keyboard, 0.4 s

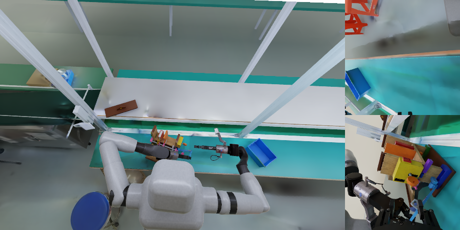R 192 1022 310, -97 19 15, 22 94 26, 43. L 136 1067 239, 73 68 3, -66 70 27, 12. Camera 1196, 1 87 49, 100 -2 0

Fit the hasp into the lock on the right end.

R> a7 f9 w5 k6 e5 j6 L> x12
